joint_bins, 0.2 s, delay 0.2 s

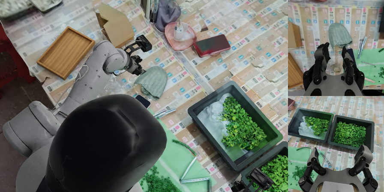R joints -89 -78 94 -127 -77 -3 65, 454 -259 239, 81 8 -58, 12 -99 3, 121. L joints 71 -78 -107 -94 70 -20 -76, 485 385 147, 54 -8 -84, -8 -100 4, 37. Camera 13 -204 1451, 28 33 -90, 77 -64 0

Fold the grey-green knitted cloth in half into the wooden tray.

128 128 128 128 128 128 128 255 108 129 135 163 138 136 127 76
